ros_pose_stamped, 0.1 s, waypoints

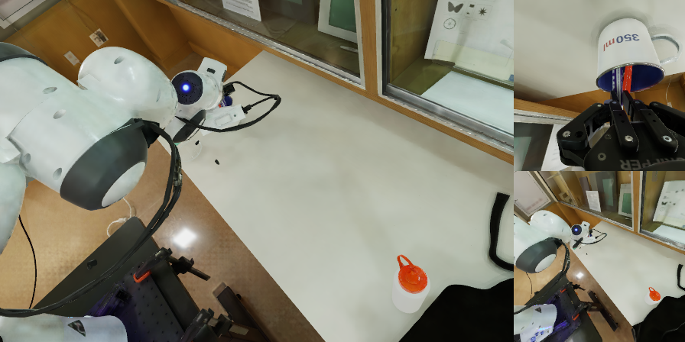R 638 385 111, 36 62 -69, -87 50 0, 15. Camera 386 -393 700, 17 60 -78, 70 -63 -33
pose: {position: {x: 0.6380, y: 0.3852, z: 0.1111}, orientation: {x: -0.461, y: 0.797, z: 0.195, w: 0.339}}
gripper: {position: 0.0147}

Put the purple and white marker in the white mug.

pose: {position: {x: 0.6326, y: 0.3771, z: 0.1226}, orientation: {x: -0.466, y: 0.796, z: 0.193, w: 0.335}}
gripper: {position: 0.0560}
